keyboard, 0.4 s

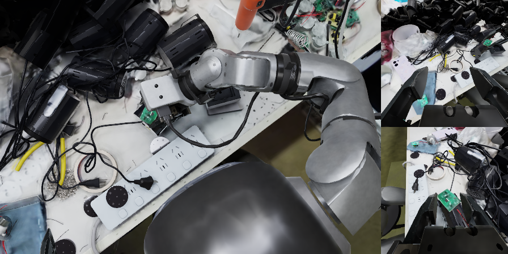R -79 636 130, -72 62 -30, -40 -1 92, 43. L -257 530 -88, -14 57 81, 98 -1 18, 80. Camera 761, 0 99 16, 100 0 0

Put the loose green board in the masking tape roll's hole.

R> a28 f17 s28 q5 l1 x7
